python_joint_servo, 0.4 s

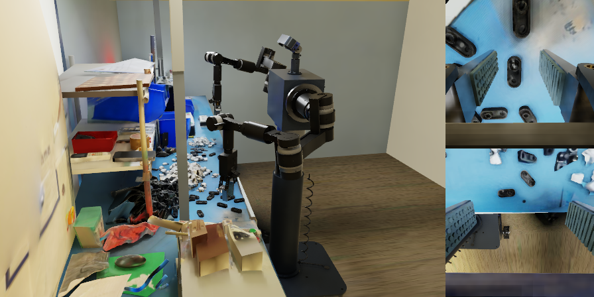R joints 18 5 -113 98 104 28, 324 -430 233, 2 1 -100, 1 -100 -1, 84. L joints 7 46 -103 96 -86 -24, 335 226 65, 0 0 -100, 58 82 0, 44. Camera 521 1776 857, -10 -93 -34, -99 10 0
right.servo_j([0.307, 0.084, -1.968, 1.712, 1.823, 0.494])
right.gripper.move(0.084)
left.servo_j([0.125, 0.796, -1.804, 1.679, -1.506, -0.416])
left.gripper.move(0.044)

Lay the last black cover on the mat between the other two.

left.servo_j([0.139, 0.932, -1.654, 1.688, -1.498, -0.384])
left.gripper.move(0.045)
